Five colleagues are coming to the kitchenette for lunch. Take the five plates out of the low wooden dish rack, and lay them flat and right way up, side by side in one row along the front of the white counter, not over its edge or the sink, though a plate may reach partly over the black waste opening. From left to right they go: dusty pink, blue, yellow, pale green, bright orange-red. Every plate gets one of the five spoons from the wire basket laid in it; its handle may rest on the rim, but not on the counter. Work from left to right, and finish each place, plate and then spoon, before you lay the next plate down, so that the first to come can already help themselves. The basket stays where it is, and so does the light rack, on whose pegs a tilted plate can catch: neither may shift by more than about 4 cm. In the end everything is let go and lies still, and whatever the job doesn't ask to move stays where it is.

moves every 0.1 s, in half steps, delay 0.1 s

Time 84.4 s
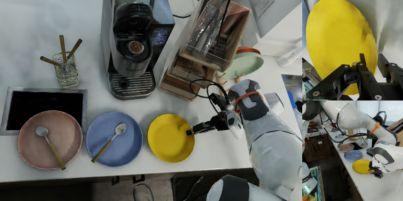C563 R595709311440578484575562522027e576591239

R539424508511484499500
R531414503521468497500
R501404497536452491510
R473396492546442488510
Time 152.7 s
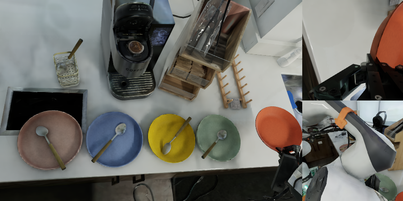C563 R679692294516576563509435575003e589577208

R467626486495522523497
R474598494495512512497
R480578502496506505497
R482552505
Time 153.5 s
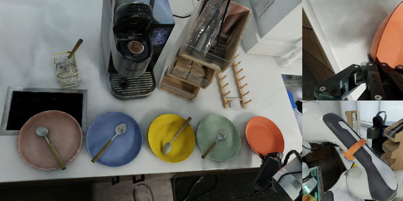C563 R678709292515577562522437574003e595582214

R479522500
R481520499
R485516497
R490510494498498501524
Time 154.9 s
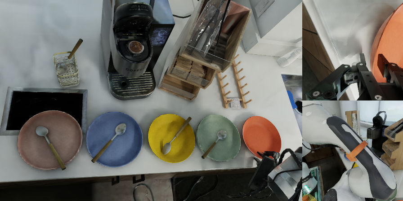C563 R675712292515579560522438576027e596583214

R497496499
R497496499
R497496499
hold
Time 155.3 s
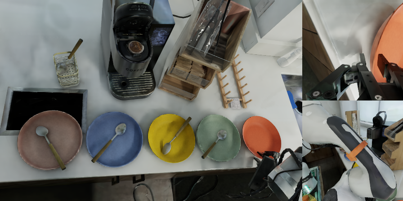C563 R675712292515579560522438576027e596582214

hold
hold
hold
hold
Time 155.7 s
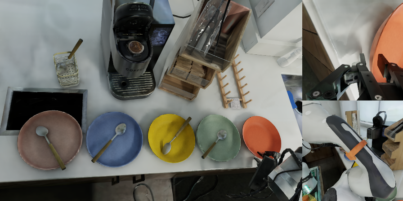C563 R675711292515579560522438576027e595582214

hold
R500488491
R497474481
R493454470
R488438461
R458422457495490498500
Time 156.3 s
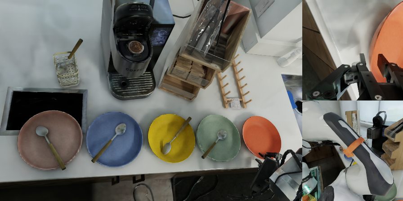C563 R675708290515579559522439576027e593580212

R430414456489482497500
R379414471482474496511
R338420484477468496511
R307432501475466496509
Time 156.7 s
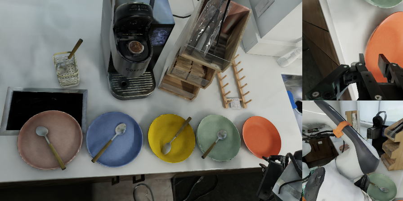C563 R667697284513583554513445582033e583573204

R294440510474464494500
R295450517476464493500
R303456519477466495500
R309460522479466495500
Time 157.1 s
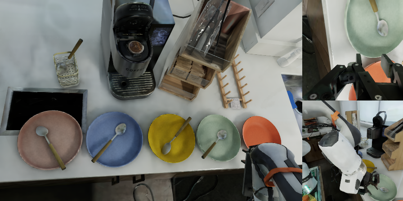C563 R634688289507591542492459591038e563568193

R314462527480466497500
R317462532480466497500
R318462538481466499500
R320460546483466498500e461504462
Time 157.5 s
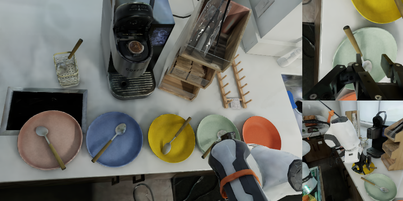C563 R610684293504594534476468592038e552567186

R322460550486466499500e476502472
R323460560489468501500
R323458568492468502500
R324458574494468501500
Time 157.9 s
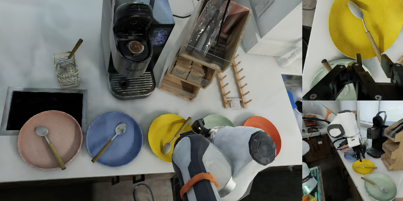C563 R583680300502596528460475588038e546568182

R322458579496468502500
R322460586499470503500
R320464592500470504500
R321470598502472504500
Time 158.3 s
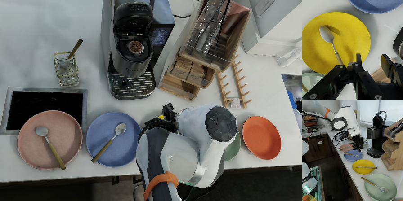C563 R557675309502596529446477581038e544568182

R321472602505472504500
R321472610511474503500
R320472617515476503500
R322474625520478503500
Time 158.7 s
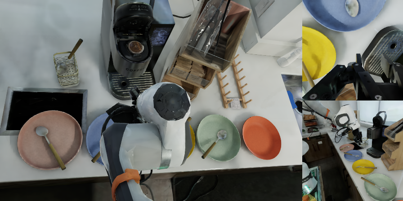C563 R532671320504594533434478571038e546568190

R325474630520478503500
R331476641523480504500
R333480649525482504500
R337492656527484503500
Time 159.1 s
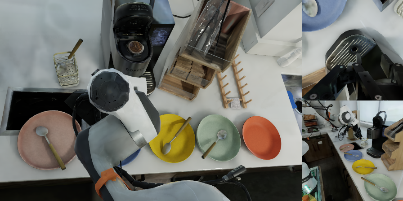C563 R504665336505587549422473557038e553571207

R345508658526488497500
R367530662525492491500
R385546665525494487500
R423560651518498488500
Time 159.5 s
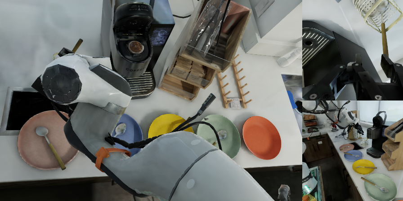C563 R482664354504577564416467544038e554581227

R453570635515500490500e442604611
R481558599508502493500e457576576
R496540568504504495500
R499522544
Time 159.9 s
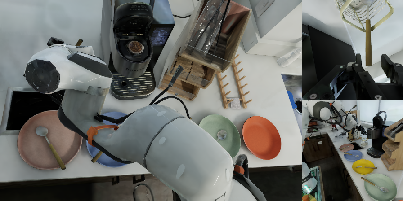C563 R477671366505572569414468540038e550590239

R501512531
R502512524
R503516521
R502518517
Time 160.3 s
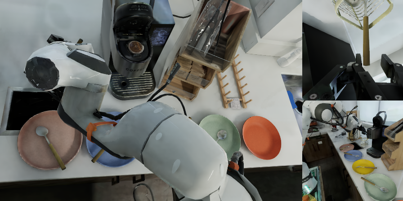C563 R476671369506571570414467540038e549592241

R502516512
R501512506
R501504502
hold
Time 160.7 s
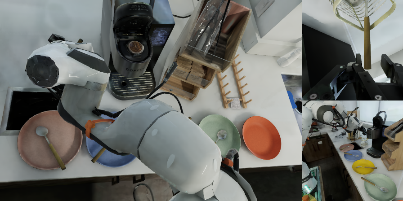C563 R476674371506571570415468541038e547594243

R503496496
R503496496
R504498495
R502498495
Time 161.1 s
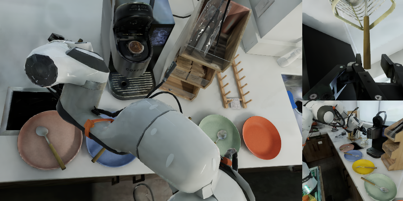C563 R476673372507571570415468542038e547594243

R502500495
R502500495
R503498496
R503498496
R503498496
R503498496
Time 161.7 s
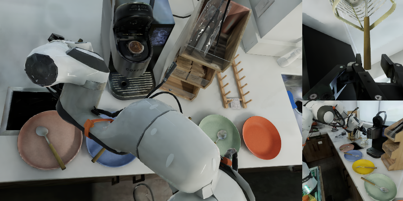C563 R476673372507572569415468542038e547594243

R503498496
R503498496
R503498496
R503498496
R503500496
R503502496
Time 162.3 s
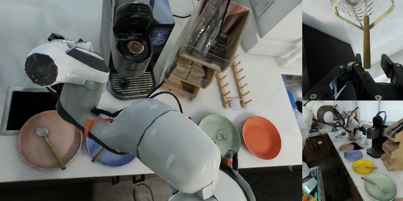C563 R476673372507572569415468542038e547594243

R503502496
R503502496
hold
hold
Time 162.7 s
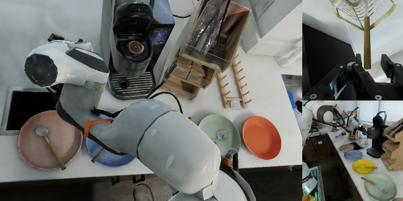C563 R476673371507572569415468541038e547594242

hold
hold
hold
hold
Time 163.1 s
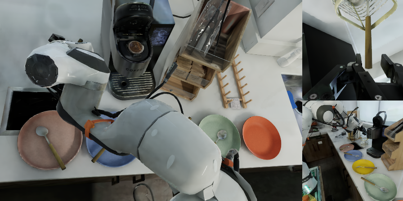C563 R477673371507572569415468542038e547594242

hold
R498512513
R500524525503502501500
R501536536504502500500
R501546547506502499500
R497548557509502500500
R489546563512502500500
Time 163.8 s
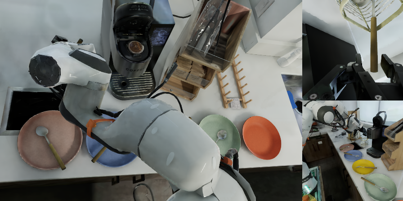C563 R479677372509572569415470543038e547595244

R482534555512502500500
R478522544510500501500
R478512535508500502500
R481506531508500502500
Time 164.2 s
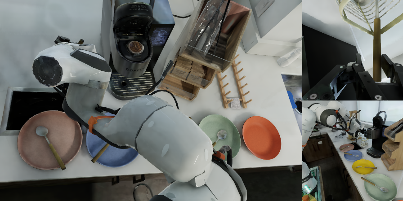C563 R480681376510571570415469543038e546599247

R484504529510500501500
R483506527507500501500
R483508523505498502462
R487506518504498503462
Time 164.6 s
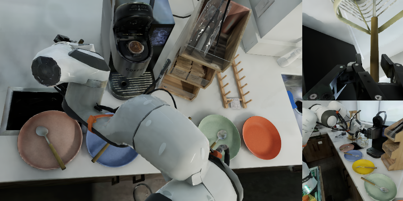C563 R478681378510570571415468543035e545601248

R493502513503498501465
R499498507503498501475
R501496502501500502484
R501496497500500500486
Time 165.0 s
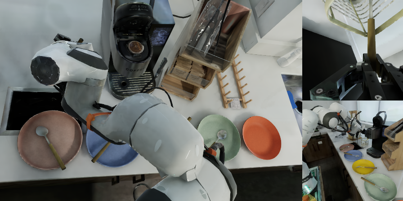C563 R477682380509569572415467542014e544603249

R501498497500500500486
R500498496500500500486
R502498495
R502498495
R502498495
R502498495
R502498495
R502498495
R502498495
R502498495
R502498495
R503498496
R503500496
R503500496
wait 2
